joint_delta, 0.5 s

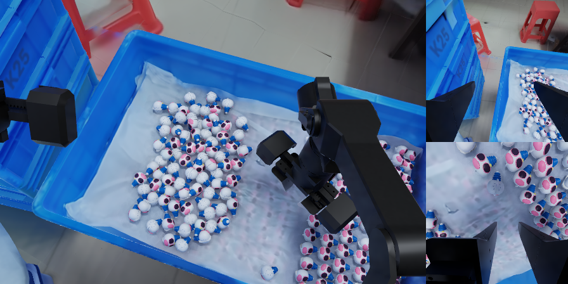R joints 10 117 88 -67 -3 52, 349 -162 47, -12 3 -99, -67 -74 6, 30. L joints 0 71 74 -44 0 0, 358 233 281, 75 1 -66, 1 -100 1, 86. Camera 161 -42 670, 39 7 -92, 17 -99 0

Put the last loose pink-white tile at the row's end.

R580389305442437381501
